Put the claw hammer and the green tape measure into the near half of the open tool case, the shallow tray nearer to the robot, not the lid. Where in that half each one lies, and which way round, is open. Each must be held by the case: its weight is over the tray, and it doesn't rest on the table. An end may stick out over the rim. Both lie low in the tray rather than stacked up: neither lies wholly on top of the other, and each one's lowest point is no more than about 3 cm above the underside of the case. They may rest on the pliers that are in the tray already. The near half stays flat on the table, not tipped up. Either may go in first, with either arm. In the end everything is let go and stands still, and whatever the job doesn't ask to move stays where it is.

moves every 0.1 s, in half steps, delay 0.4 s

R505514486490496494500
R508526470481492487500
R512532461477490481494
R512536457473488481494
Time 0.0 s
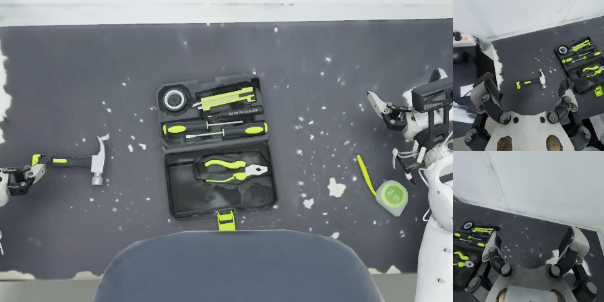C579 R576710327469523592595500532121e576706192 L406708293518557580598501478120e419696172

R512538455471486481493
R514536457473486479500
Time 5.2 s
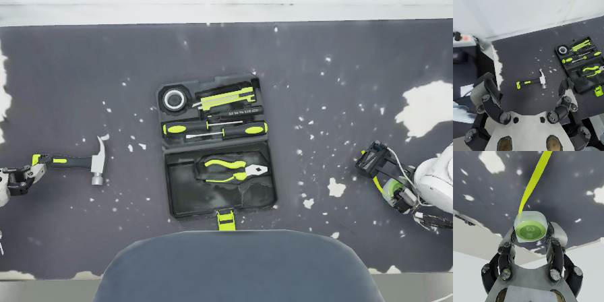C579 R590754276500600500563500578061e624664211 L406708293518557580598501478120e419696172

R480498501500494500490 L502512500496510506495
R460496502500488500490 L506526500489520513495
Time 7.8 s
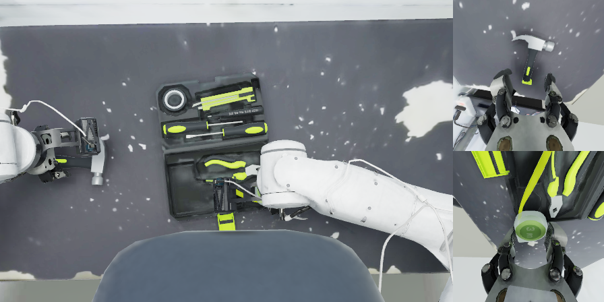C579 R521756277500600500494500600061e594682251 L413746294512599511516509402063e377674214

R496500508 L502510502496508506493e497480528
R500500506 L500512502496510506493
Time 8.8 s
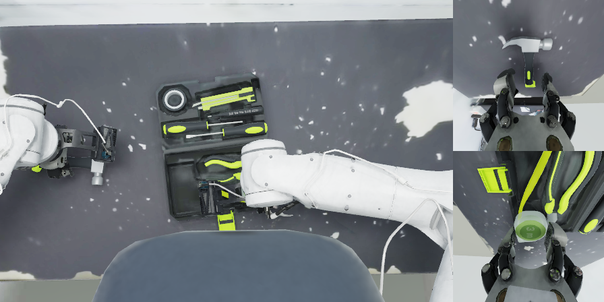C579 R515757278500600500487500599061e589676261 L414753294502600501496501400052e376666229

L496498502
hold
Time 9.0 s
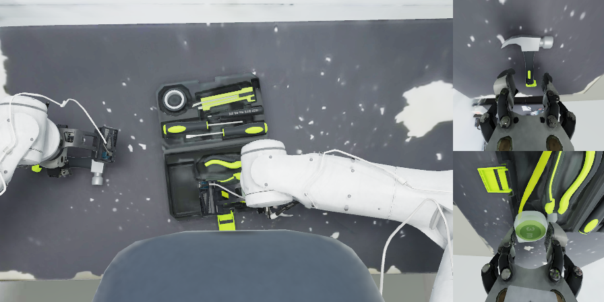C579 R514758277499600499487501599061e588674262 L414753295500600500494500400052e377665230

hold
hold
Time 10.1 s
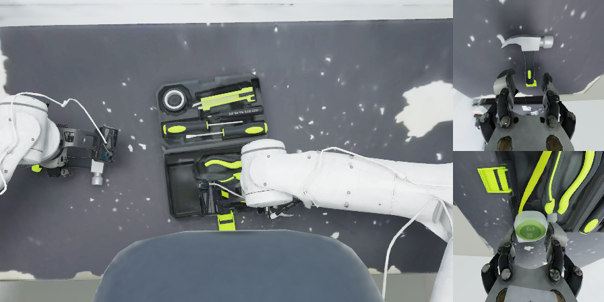C579 R515758278499600499487500599061e588672263 L413754296500600501494501400052e377664231

R504514502 L498540498
R502508502502498498517 L500520500500500500460
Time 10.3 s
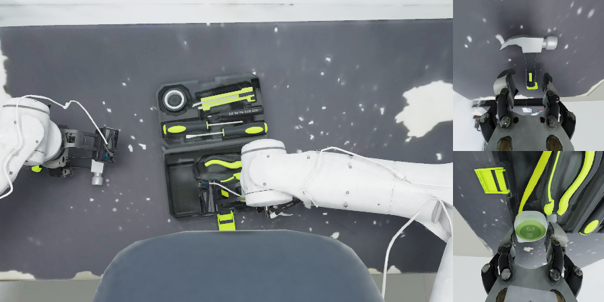C579 R515759278499600500487500599061e588672264 L413759295500600501494501400052e378666232

R500504500502498498517 L502508498500500500460
R500500498500500500514 L500504498498500500461
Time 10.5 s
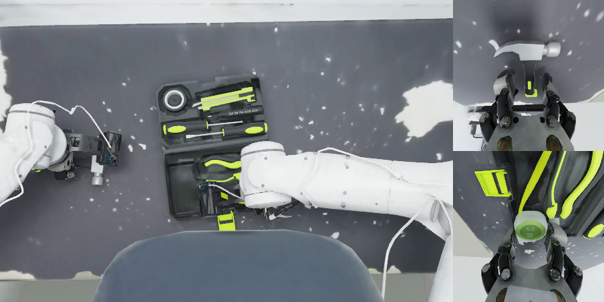C579 R514761277499600499487501599061e587672264 L414764294501600500495500400052e379666232

L502502498500500500471
L502500498500500500471
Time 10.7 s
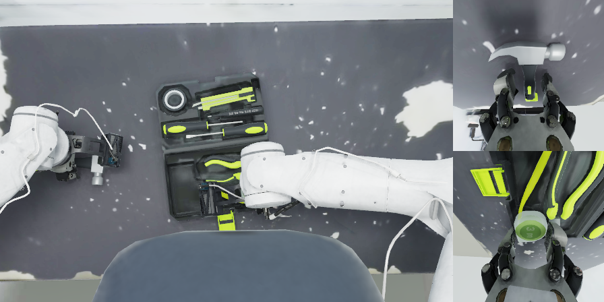C579 R515762278500600500487500599061e586671265 L413768295500600500494500400046e380667234

L502500498500500500471
hold
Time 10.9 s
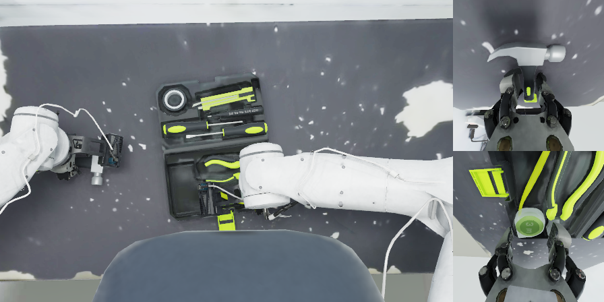C579 R514762278500600500486500599075e586671265 L413768294500600500494500400030e380667234

R502486500 L500482498
R500472500 L500462498
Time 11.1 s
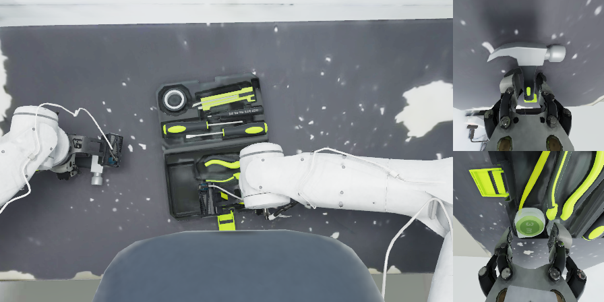C579 R514762278500600500486500599076e586671265 L413768294501600500495500400029e380667234

R500458504 L502438506
R500452504e505460516 L503424510e478450505
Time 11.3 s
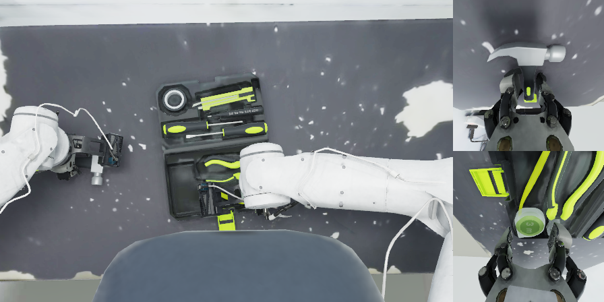C579 R514762278500600500486500599076e586671265 L413768294500600500495500400029e380667234

R500460504e501458520 L503450510e486458509
R502474506 L498480508
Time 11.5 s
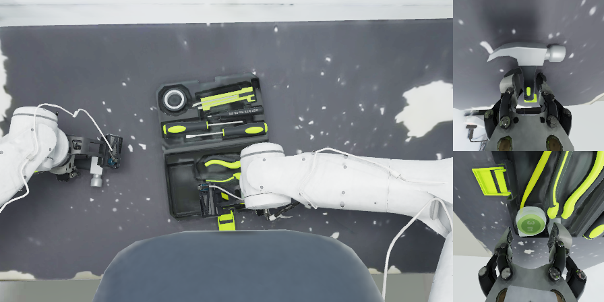C579 R515761277500600499486501599076e587670265 L413766293500600499495499400029e379666233

R500482502 L502496502
R502486500 L504496502
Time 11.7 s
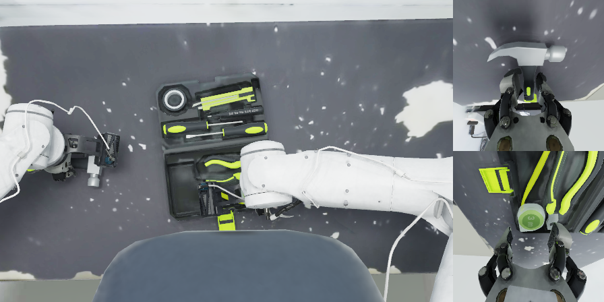C579 R515756277500600499487501599076e588668266 L413760293501600498495498400029e377663233

R500486502e495472514 L502496504
R500488502e493466516 L502498502e499480514
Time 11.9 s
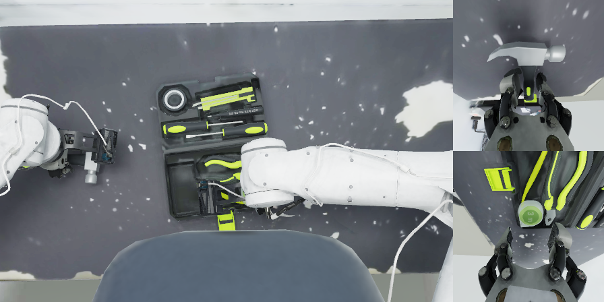C579 R514752277499600500486500599076e588664268 L413756294500600499495499400029e376659234

R502486506 Le499476516
R500490502 L498496502
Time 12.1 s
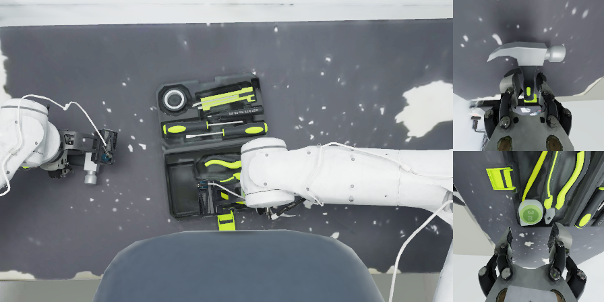C579 R515751277500600500486500599076e588663268 L413756294500600499495499400029e376659234

R500494500
Re496488506
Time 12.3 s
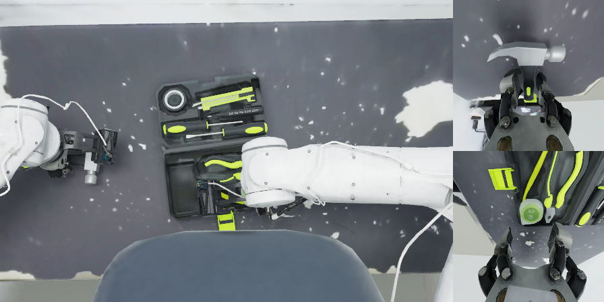C579 R515750277499600499487501599076e588661269 L414756294501600499495500400029e376658234

Re496488506
hold
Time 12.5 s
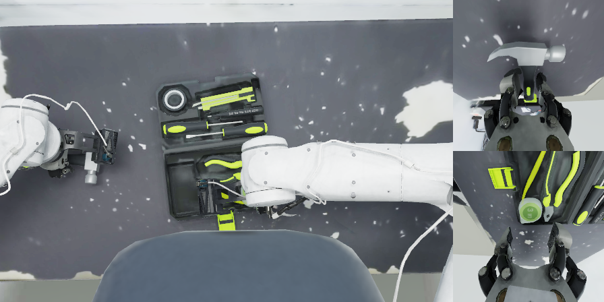C579 R515749277500600500487500599076e588659270 L413756294500600500494500400029e375656235

hold
hold
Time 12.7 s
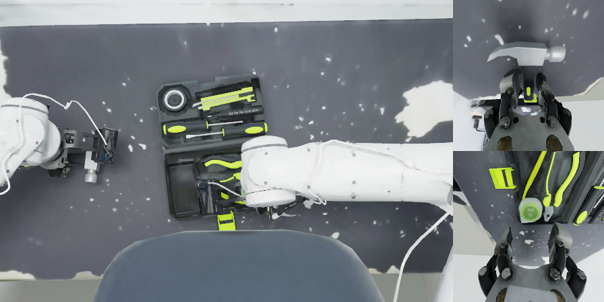C579 R515748277500600500487500599076e588658270 L414755294500600500494500400029e375656235

hold
hold
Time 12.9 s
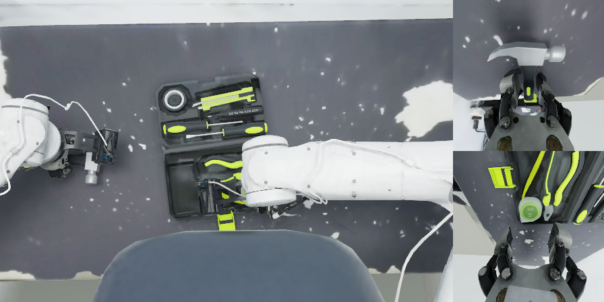C579 R515748278500600500487500599076e587657270 L414756294500600500494500400029e375656236

hold
hold
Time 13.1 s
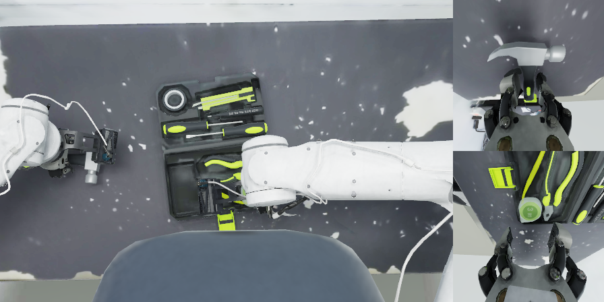C579 R515748278500600500487500599076e587657270 L414756294500600500494500400029e375656236

R522496501500504500500 L518498497502500502490
R544492502500508500500 L538494492504498502490
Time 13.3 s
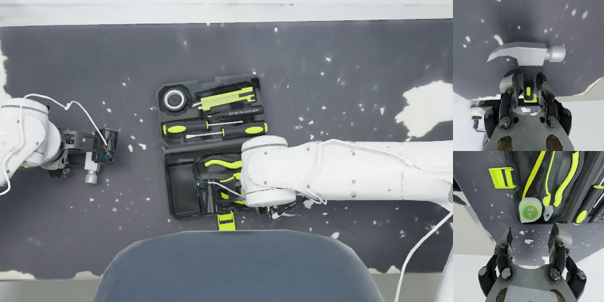C579 R515748278500600500486500599076e588657270 L414756294500600500495500400029e375656236

R564488505500512500506 L559492489506498500490
R570486506500512500506 L565492485506498500490
R572486506500512500507 L569494481506498500490
R572486504502514500500e556470463 L571496480506496498490
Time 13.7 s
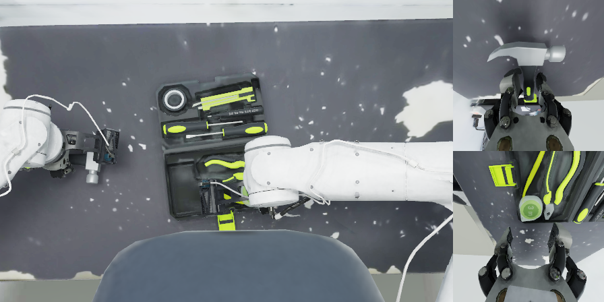C579 R519747277500600500489500599076e591656269 L417755294499600501496501400029e376656236

R572486504502514500505e554470461 L571496480506496498490
R574486506500514498500 L571496480506498500490
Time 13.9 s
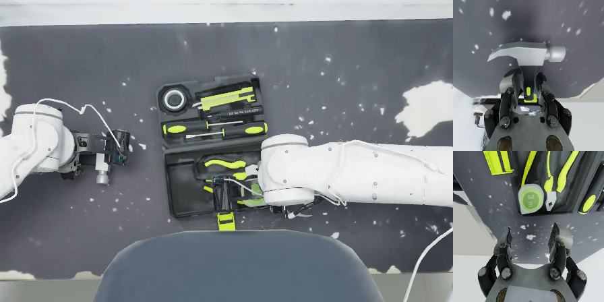C579 R524746278500600500492500600080e595655266 L421754293499600504497504400029e376656237

R572486506500514498505 L573498480504498500490
R570484504500512500500 L573498480504496500490
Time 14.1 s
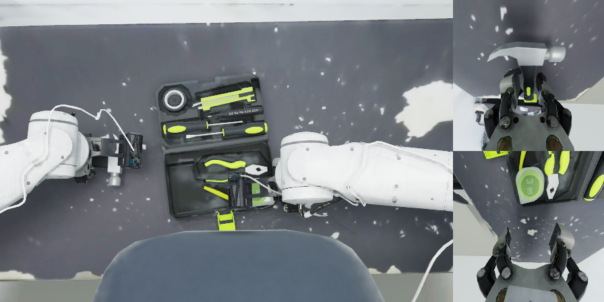C579 R531745278499600500496500600084e601652263 L428753292499600506499506400029e377658238

R572486504500512500506 L571498482506496500490
R572486506500514500500 L573500480506498500490
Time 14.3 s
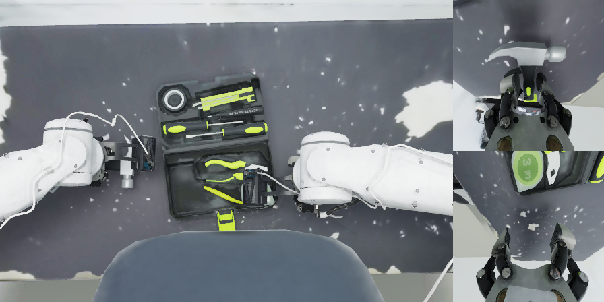C579 R538744278500600500501500600086e607649259 L434752290498600509501509400029e379659239

R572486504500514500506 L573502480506498500490
R570484504500514500500 L573502480506498500490
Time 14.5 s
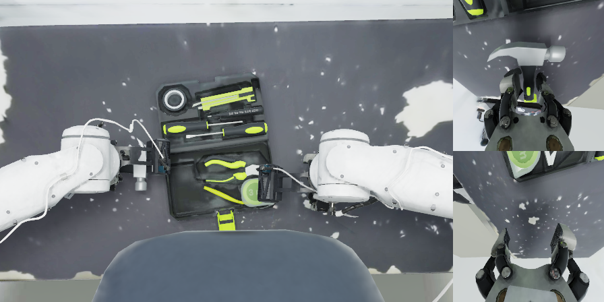C579 R545742279500600500505500600089e612648254 L441752289498599511503511401029e382662241

R570486504502514500505 L571502480506496500490
R572486504502514500500 L571504480506496500490
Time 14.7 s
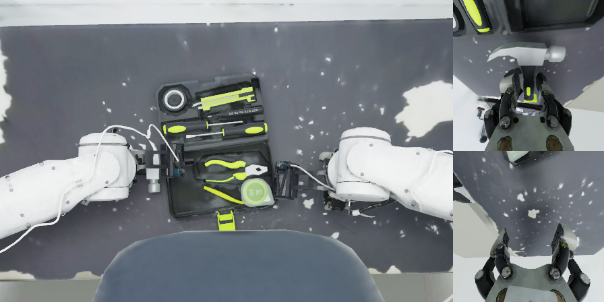C579 R552741279500600500510500600093e616646248 L448751288497599514505514401029e385664244

R544492502500508500500 L571506480506498500490e552512535
R516496503 L571508482506498500490e556508539
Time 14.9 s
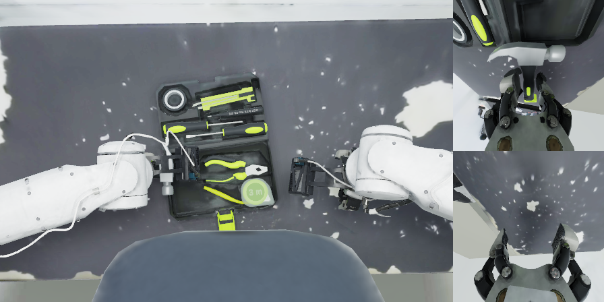C579 R559739279500600500514500599096e620645242 L455751286496599516506517402029e389667246

L561506489506498502490
L553506491506498502490
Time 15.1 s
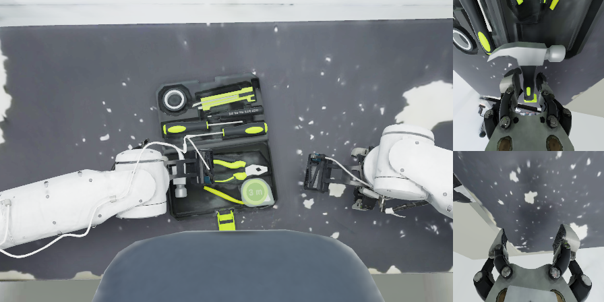C579 R566738279500600500519500598099e623644236 L462751285496598519508519402029e393670248

L543508490504498500490
L524508491e525486525
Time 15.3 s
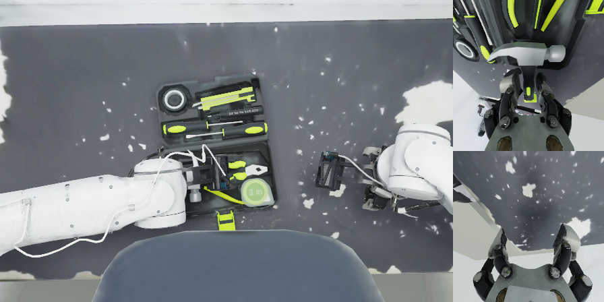C579 R569737280500600500521500598100e624644233 L470752282496598521510521403029e398672251

L518508493502498500490e525476529
L516502503506498502490
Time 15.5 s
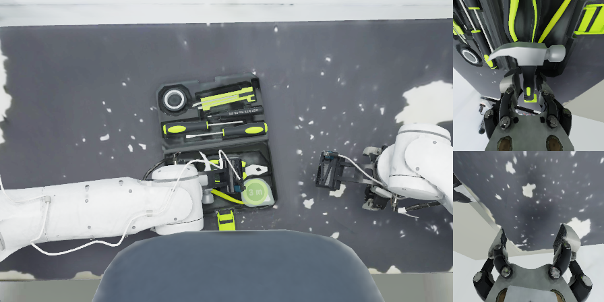C579 R569737280500600500521500598100e624644233 L476752282495597523511524403029e404673254

L520504497
L516504499
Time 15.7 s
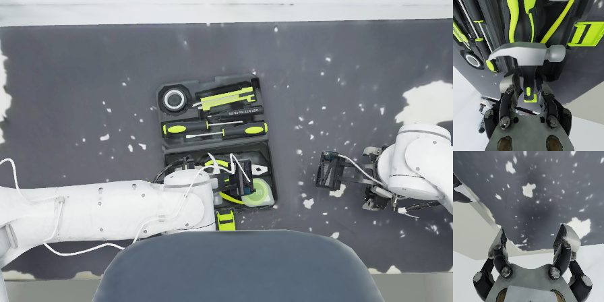C579 R569737280500600500521500598100e624644233 L480753280495597524512524404029e407674256

L514504497e525480523
L512504497502498502490e525472527
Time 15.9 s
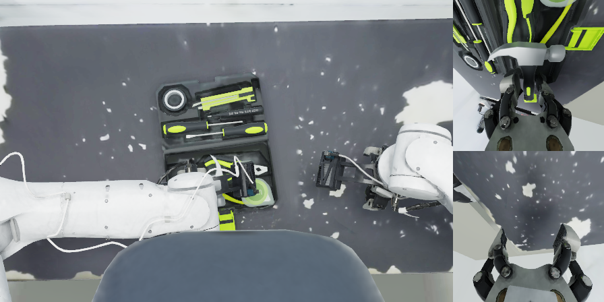C579 R569737280500600500521500598100e624644233 L481754280495597525513525404029e409672258

L510500504
L512502501
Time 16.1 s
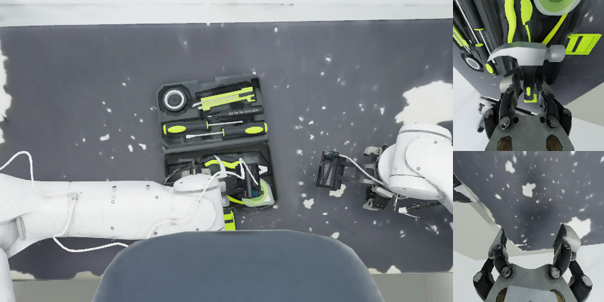C579 R570737280500600500521500598100e624644233 L483754280494597526513526404029e411672259

L510504499
L506504498e515482515
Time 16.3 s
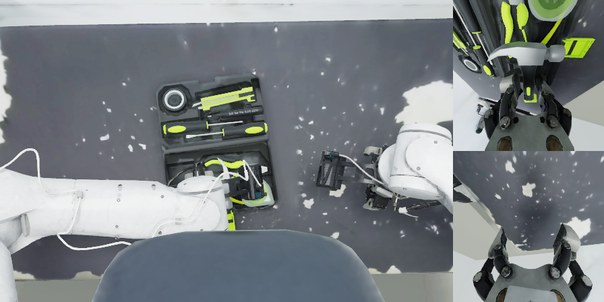C579 R570737280500600500521500598100e624644233 L484754279494597525514525404029e413670261

L502504498e511482515
L500498506
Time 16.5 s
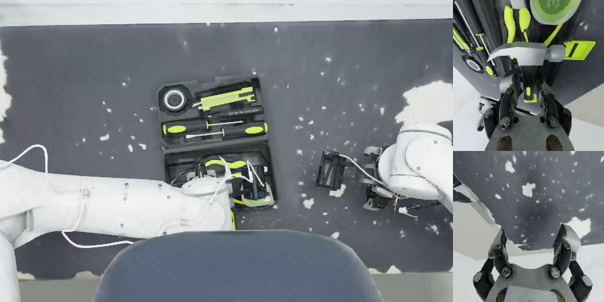C579 R570737280500600500521500598100e624644233 L486754279494596526514527405029e415669262

hold
hold
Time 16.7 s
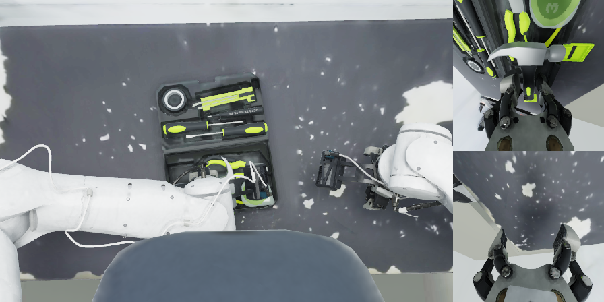C579 R570737280500600500521500598100e624644233 L486755279494596526514527405029e416668263

hold
L502514502
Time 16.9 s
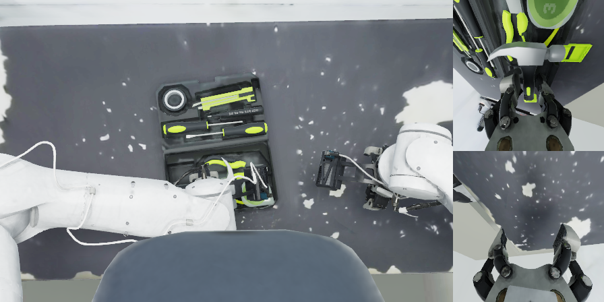C579 R570737280500600500521500598100e624644233 L486755279493596526514527405029e417667264

L500526502
L498532496
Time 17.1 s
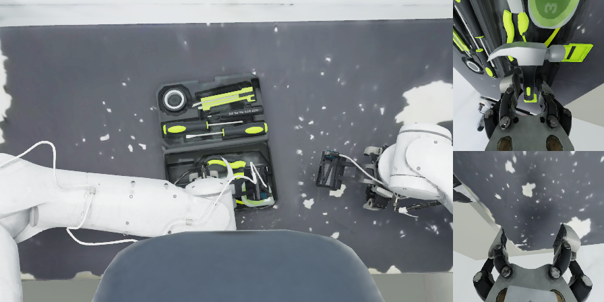C579 R570737280500600500521500598100e624644233 L486755279493596526514527405029e417667264

L500532496e514496507
L500518496500500500515e512492509
L498504504502500500515
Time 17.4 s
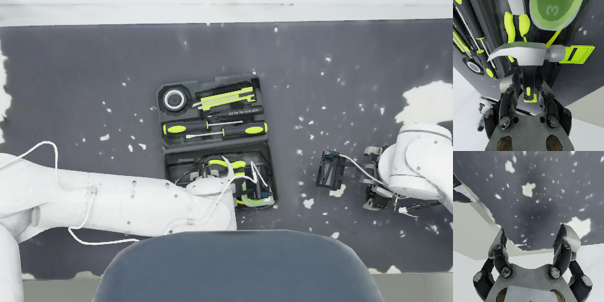C579 R570737280500600500521500598100e624644233 L487756280494596527514527405029e418667264

L500500502502500500513
hold
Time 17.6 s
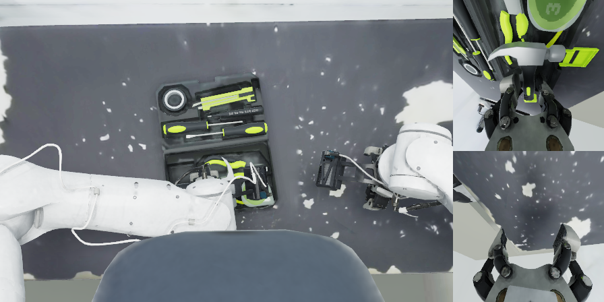C579 R570737280500600500521500598100e624644233 L487759279494596526514527405029e418668264

L498502496
L498502496
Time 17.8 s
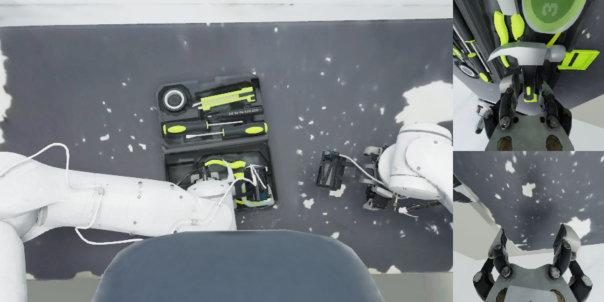C579 R570737280500600500521500598100e624644233 L487761279494596527514527405035e420667265

hold
L500480492
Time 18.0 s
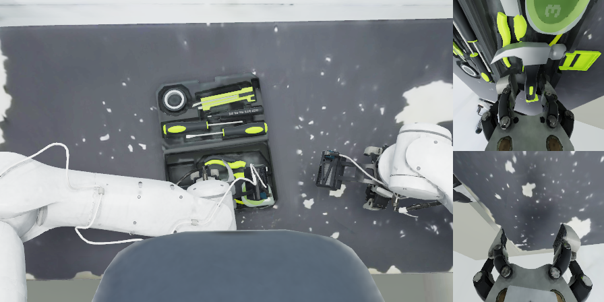C579 R570737280500600500521500598100e624644233 L487761279494596527514528405043e420667265

L501458488
L501440490500500498506
L496434492500500498506e491446522
L490420492500500498514e487432525
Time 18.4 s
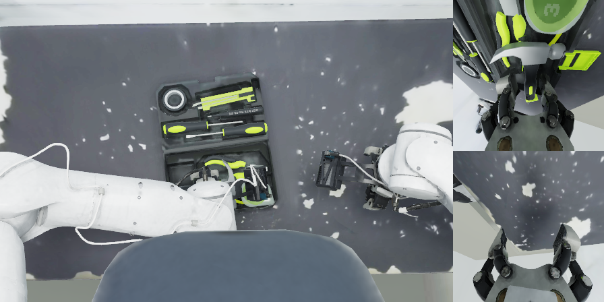C579 R570737280500600500521500598100e624644233 L487760279493596527514528405043e419667265

L484408497504502500512
L482406495502502500517
